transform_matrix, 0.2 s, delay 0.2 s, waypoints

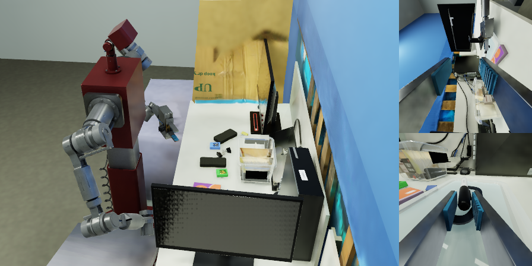R 431 -190 29, 90 38 -20, 38 -92 -4, 21. L 223 122 181, 52 -85 0, 0 0 -100, 42. Camera 503 -1498 1314, -9 82 -56, 99 10 0
right matrix: 0.202 0.385 0.901 0.431 0.043 -0.922 0.384 -0.190 0.979 -0.039 -0.202 0.029; gripper: 0.021
left matrix: -0.853 0.002 0.522 0.223 -0.522 -0.004 -0.853 0.122 0.001 -1.000 0.005 0.181; gripper: 0.042

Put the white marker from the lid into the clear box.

right matrix: 0.201 0.371 0.907 0.431 0.035 -0.928 0.372 -0.189 0.979 -0.042 -0.199 0.035; gripper: 0.000
left matrix: -0.855 0.002 0.519 0.222 -0.519 -0.007 -0.855 0.122 0.002 -1.000 0.007 0.181
